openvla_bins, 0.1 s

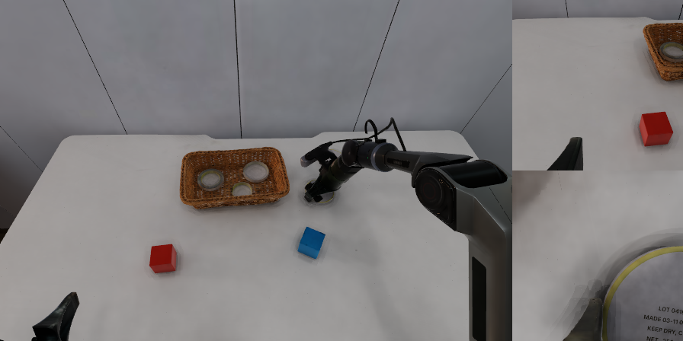R 186 55 832, -20 42 88, 79 -47 40, 83. L -290 171 357, -3 -35 94, 100 -3 2, 100. Camera 688, 0 -64 -77

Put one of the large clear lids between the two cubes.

127 122 118 127 128 128 190 128 128 128 128 128 128 255
